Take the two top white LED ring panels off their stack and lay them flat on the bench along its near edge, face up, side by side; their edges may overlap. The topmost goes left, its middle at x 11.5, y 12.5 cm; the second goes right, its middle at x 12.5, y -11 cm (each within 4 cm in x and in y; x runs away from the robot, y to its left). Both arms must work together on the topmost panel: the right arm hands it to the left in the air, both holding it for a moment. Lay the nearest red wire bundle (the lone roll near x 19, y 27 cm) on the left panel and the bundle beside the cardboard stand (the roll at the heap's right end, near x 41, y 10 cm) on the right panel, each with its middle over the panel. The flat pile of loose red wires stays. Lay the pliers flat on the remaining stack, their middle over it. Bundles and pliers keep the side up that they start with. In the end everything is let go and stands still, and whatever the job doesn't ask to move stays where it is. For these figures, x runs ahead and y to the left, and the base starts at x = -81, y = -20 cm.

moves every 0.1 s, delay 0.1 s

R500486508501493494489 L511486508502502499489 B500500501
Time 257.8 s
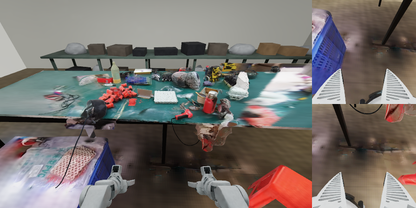C533 R567713347502587549600498498119e552607230 L449709348499585552600501500119e437607230 E500533

R500472516502486487489 L522471517505504498489
R503456526504479481476 L532458524507507496477
R505447532505475477482 L537452527508508496482
R507442535506473475475 L539448530508508496475
R508441536506473474483 L540446531508508495483
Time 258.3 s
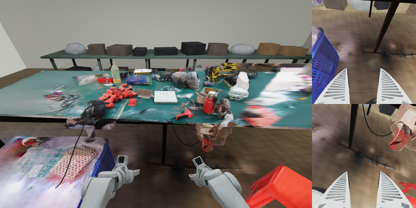C533 R563695358508583555591471530082e564607232 L463691358509579560599497490083e437607231 E500533

R510441536506474474474 L539446532509508495475
R511439537506474475482 L540446532509508496483
R511438539507474475474 L540446531509508496475
R512436541507474474483 L540445532509508495483
R511437540507475475477 L539446532509508495475
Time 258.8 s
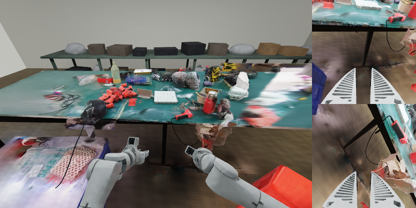C533 R561668373511573567546436562035e593600247 L483664374524568569597491476037e438607240 E500533

R513436542508477477485e544460537 L540445532509508496483
R510439540507478479478e535461527 L539447530508507496477
R503447532505478480486 L537448529508507496486
R504465522504488488500 L523469517505504497500
R505483512503497496500 L508490506
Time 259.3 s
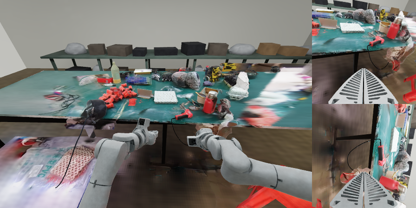C533 R562643388507563577493423564000e613582263 L501640388537556574592489463000e439606253 E500533

R501497502 L503499501
L502498501
L502498500
L502498500
L502498500
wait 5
B505500500
B510501500
B515502500
B519502500
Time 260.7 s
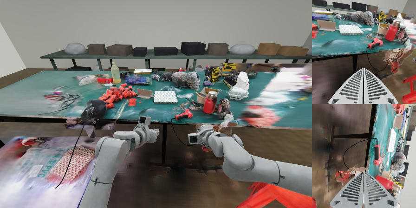C533 R563640390507562578491422562000e614580264 L502638389538555575592489462000e439606254 E500533

B521503500
B522503500
B522504499
B522504499
B522504500
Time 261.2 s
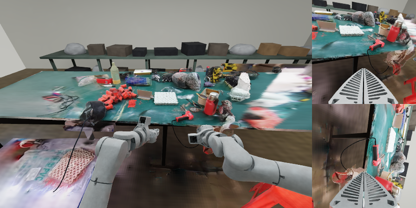C534 R562643388507562578491422562000e614583263 L502641387537555575592489462000e439609252 E500533

B522504500
B521504500
B521504500
B521505500
B522505500
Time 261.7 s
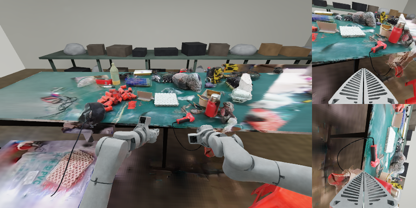C533 R563642391507562578490422562000e615582266 L503640389537555575592489462000e440608255 E500533

B522505499
B522504499
B522504500
B522504500
B522504500
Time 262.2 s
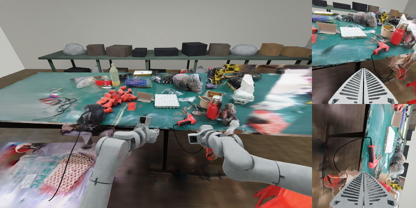C534 R563644390507562578491422562000e614583265 L502642389537555575592489462000e439610254 E500533

B522504500
B522505499
B521505499
B521505500
B521504500
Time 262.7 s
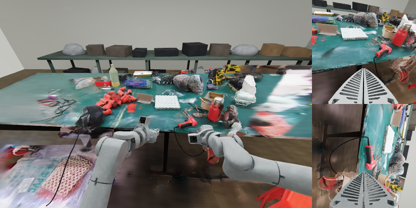C534 R564641393505562578489422562000e619581269 L504639390536555575593489464000e444607255 E500533

B522504499
B522504499
B522504500
B522504500
B522504499
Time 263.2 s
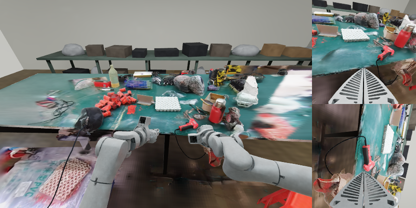C534 R562643385507562578491422562000e613583259 L501641383537555575592489462000e438609249 E500533

B522505499
B522505499
B521505499
B521504500
B521504500
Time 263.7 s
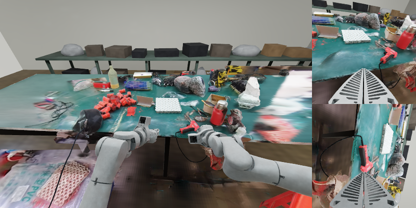C533 R564641390507562578491422562000e615581265 L504639389538555575592489462000e441607255 E500533

B522504499
B522504499
B522504500
B522505500
B522505499
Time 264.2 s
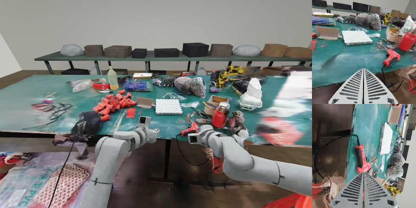C533 R562642390506562578490422562000e615581265 L502640387536555575592489463000e441607252 E500533

B522505500
B522504499
B522504499
B521504500
B521504500
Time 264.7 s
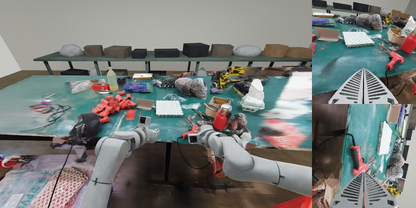C533 R563637392506562578490422562000e617577268 L503635390536555575592489464000e442603254 E500533

B521504499
B521504499
B522505499
B522505500
B522505500
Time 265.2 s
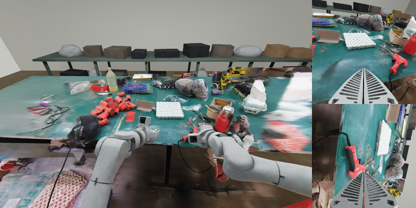C534 R564642392506562578490422562000e616582267 L503640390537555575592489463000e442608255 E500533

B522504499
B522504499
B522504499
B522504500
B522505500
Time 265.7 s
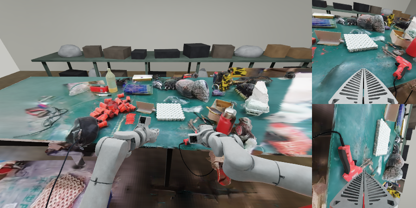C533 R563643391505562578489422562000e617582267 L503641388536555576593489464000e443609252 E500533

B522505500
B521505499
B521504499
B521504500
B521504500
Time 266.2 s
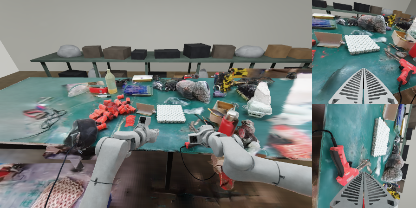C534 R564644390507562578491422562000e615583264 L503641388537555575592489462000e441609254 E500533

B522504499
B522504499
B522504499
B522505500
B522505499
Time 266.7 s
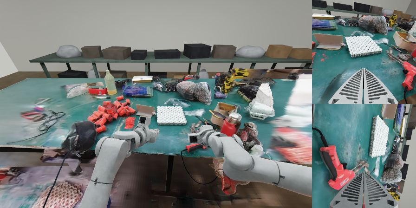C534 R563645390507562578491422562000e614585264 L502643389538555574592489462000e439611255 E500533

B522505499
B522504499
B522504500
B522504500
B521504499
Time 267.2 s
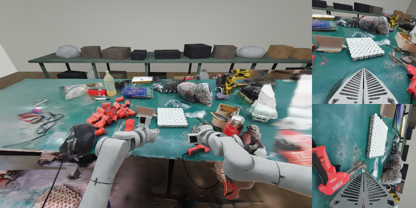C533 R567640392507562578490422562000e619579266 L507638390537555575592489463000e445606255 E500533

B521504499
B521504500
B521505500
B522505499
B522505499
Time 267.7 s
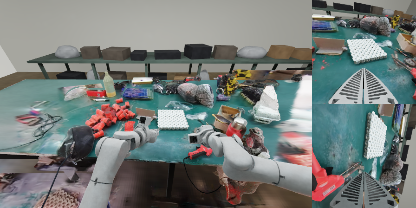C533 R563645389505562578489422562000e617585264 L503643386536555575593489464000e443611250 E500533

B522504499
B522504499
B522504499
B522504500
B522505500
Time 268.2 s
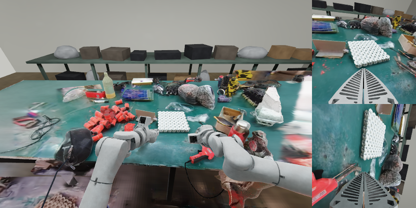C534 R563643393506562578490422562000e616582268 L503641391537555575592489463000e441609256 E500533

B522505499
B522505499
B521504500
B521504500
B521504499
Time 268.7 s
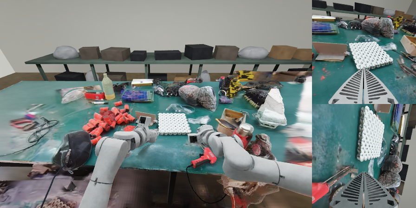C533 R560640392506562578490422562000e613579267 L500638389536555575592489464000e439606254 E500533

B522504499
B522504499
B522504499
B522505500
B522505500
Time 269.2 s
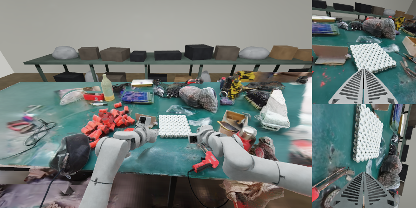C534 R564644391505562578489422562000e619584266 L504642388536555575593489464000e444610252 E500533

B522505499
B522504499
B521504500
B521504500
B521504499
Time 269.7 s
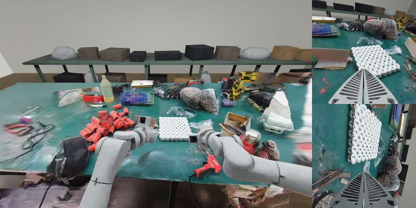C534 R565646386506562578490422562000e618586262 L505644384537555575592489463000e444612249 E500533

B522504499
B522505499
B522505500
B517504500
B512503500
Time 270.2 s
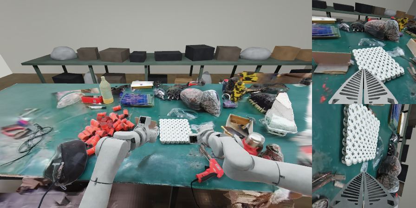C534 R564645387507562578491422562000e615585261 L503643386538555575592489462000e441611251 E500533

B507503500
hold
hold
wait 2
R500505509 L501505510
R499511518 L501510520500501500500
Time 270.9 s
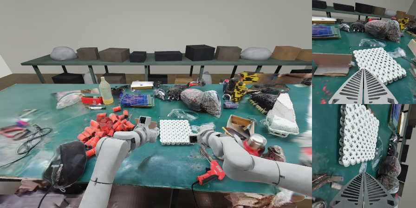C534 R561641393507562578490422562000e612580267 L500639391537555575592489463000e438606256 E500533

R496515527 L502513529
R495517531500501501500 L502515533
R495518524 L502517526500501501500
R494520515 L502518518
R496521507e486513498 L501519509
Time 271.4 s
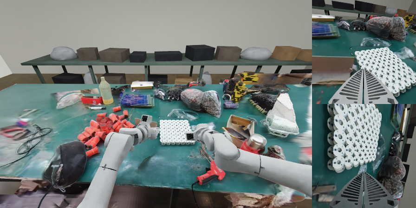C534 R561649404508562578490422562000e606585272 L501647403538556574592489462000e438604265 E500533

R496522501e488512495 L500519503
R496515498 L499512501
R496506499 L499505499
R497502500
R497501500
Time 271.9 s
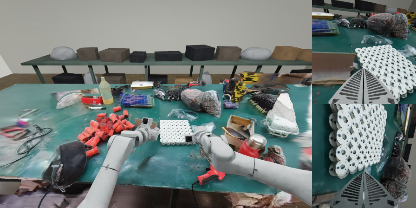C534 R561655405508562578491422562000e603588271 L502653405538555574592489461000e438603267 E500533

R497501500
R497501500
hold
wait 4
R498505500 L502506501
R496510500500501501500 L504511501500499499500
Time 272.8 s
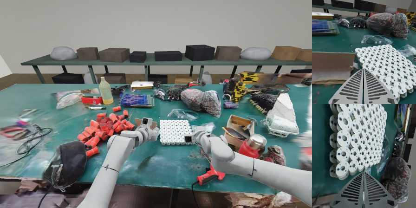C534 R560655405507562578491422562000e602588271 L502653404538556574591489461000e438603266 E500533

R494508499 L505508501
R494504499 L505503500
R496501500 L504501501
R497501499 L504501501
R495500499 L505499500
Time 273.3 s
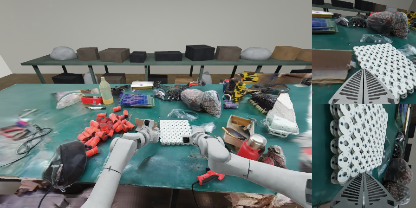C534 R558658405507562578492422562000e600590271 L504656405538555574592489462000e440604266 E500533

R493500499 L507497500
R493498499 L508495499
R493496499 L508492499
R493495497 L507491496
R493494494 L507491494
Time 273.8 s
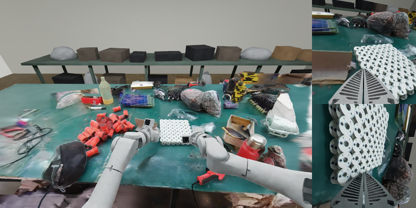C534 R558657405509562578493422563000e599590272 L504654405536556575592490463000e440604266 E500533

R494496487 L508495486
R494498481 L508498480
R494501476 L508501475
R494501474 L508501474
R494503479e502504485 L509503479
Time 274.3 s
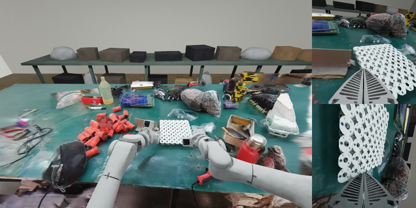C534 R557655399509562578493422562000e602590268 L503652398536555575592490463000e440605260 E500533

R494505485e499506487 L509504484
R494508490 L506506491
R494506496 L503507496
R500500499 L498503498
R507497499 L493499498
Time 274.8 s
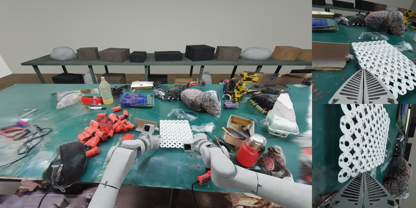C534 R558657394508562578492422562000e603591263 L504655393537556575592490462000e439606255 E500533

R506487489500499500514 L491487492502502500500
R502479480500500500506 L490478484503503502500
R483483471504501502507e497508479 L484480479509509509514
R464491466507501504500e482522470 L477484480516515515507
R449504458506500506511 L471487481521518518506
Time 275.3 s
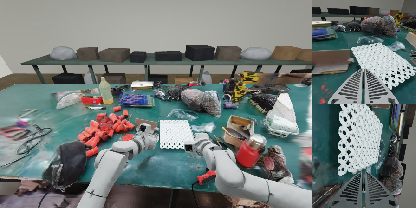C534 R554648387506557582493419558007e604591258 L499646387541550576588501452005e429605249 E500533

R447505458507500506509 L470488480522520519500
R451503465508501506512 L471489479521520520505
R455507468507501506508e460522458 L470488481521519520505
R473517482503501504505e466517461 L473490482520518518506
R487532490 L475491482519517517505
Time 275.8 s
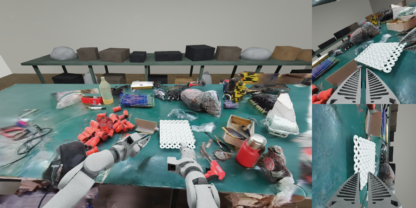C534 R531649371502545589502411545022e590602243 L485638378554535577560549436011e402593239 E500533

R496521496 L485496489510510509500
R498507498e495501493 L494501497502503503500
L497500501
R499501498 L498499502
L498498502
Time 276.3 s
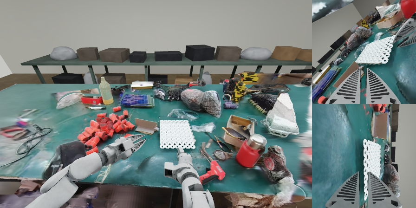C534 R529655370502547588503412547023e584604236 L480637374559532574545563437014e395586238 E500533

L498498502
L499499501
hold
hold
R500503507
R500505515
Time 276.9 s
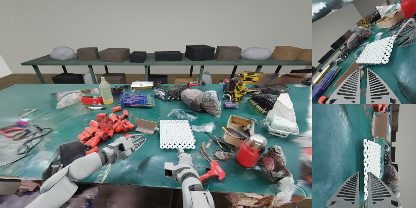C534 R529656370502547588502412547023e584604237 L479637374559532574545563437014e395586238 E500533

R500505520501500500500
R499505521e487504503
R499506520500499500500e486504503
R496508516
R498498510504500500494
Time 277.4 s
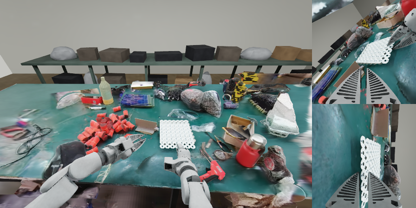C534 R529658379501546589502411546023e580605239 L479637374559532574545563437014e394586238 E500533

R499486506508500500494
R499486501508500501490 L495501493507502503500
R500485500508501501493 L491501486514505506500
R500488499507501501487 L491506479516507507505
R500489500507500501490 L491506478516508508505
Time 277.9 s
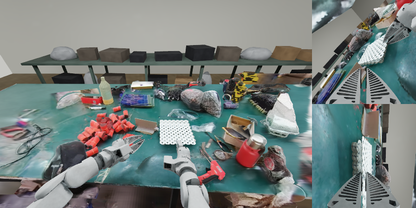C534 R529650382502533594502406533008e578606236 L477637371560525576539573444015e393584236 E500533

R500496500503500501496 L490506478516508508506
R500504499 L490504479516507508500
R500504489 L491505479515507507500
R500504478 L491504478515507507500
R501504472 L491504478516508508505
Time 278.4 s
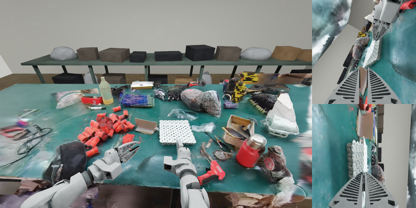C534 R528647380501528596503404528003e577606233 L471638362567512573522591465020e390581235 E500533

R501505471 L491504479516508508505
R501505470e501495475 L491504480516507507505
R502505470e501494474 L492504480515507507500
R501505470 L491503480515507507505
R500503471 L491503480516507507500
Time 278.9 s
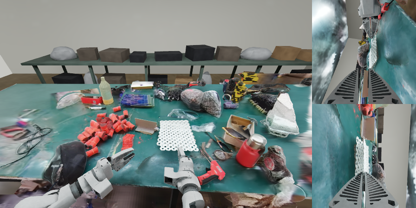C534 R528647366501528596503404528003e579603223 L466640352575501566505600493027e389579237 E500533

R497494477508497499497 L494503489509504504500
R493484484515494498497 L497501499
R479491489512482500498
R467496493508471502498 L501503498
R465494494507468501498 L501503497
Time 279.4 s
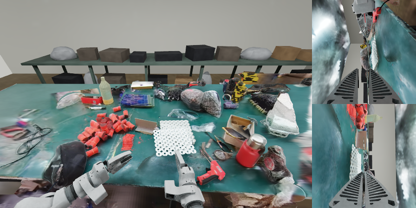C534 R521642358483512598501401512002e586599217 L464640349578497563501600504029e389579239 E500533

R465491495507469501498 L501502498
R469493497506471501498 L501501498
R473493500506473501498 L501501498
R487495502504485500498 L501501499
R500498504502496500498
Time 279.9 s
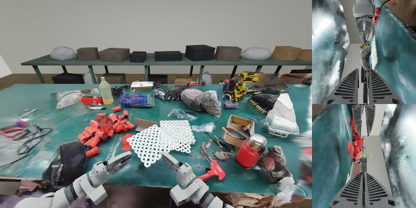C534 R503639354437501578500400502002e604593230 L464641348578497563500600504029e389579240 E500533

R502500501
hold
hold
hold
hold
hold
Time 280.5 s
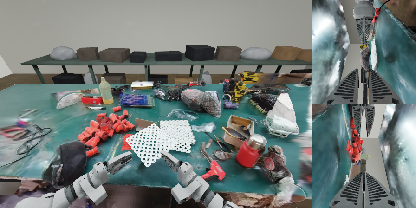C534 R503638354436500577500400501002e604593233 L464641348578498562500600504029e389579240 E500533

hold
L507500505
L513501510
L517500514500500501500
L517499516
L516497517
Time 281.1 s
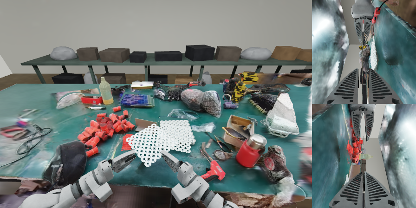C534 R503638354436500577500400501002e604593233 L469642351579499562499600503029e390581241 E500533

L516497518
L509497512500499500486
L502497507500499500486
L499499504500499500494
L498499503
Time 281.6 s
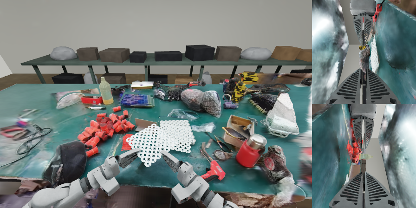C534 R503638354436500577500400501002e604593233 L475641355579499561499600503014e392583244 E500533

L498499503
L498499503
L498500502500500500486
L499500501500500500486
hold
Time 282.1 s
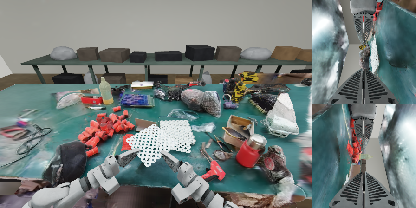C534 R503639354436500577500400501002e604593233 L474641356578499562499600503002e392583244 E500533

hold
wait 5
R500499500500500500524
R500499500500500500524
R500499500500500500517
hold
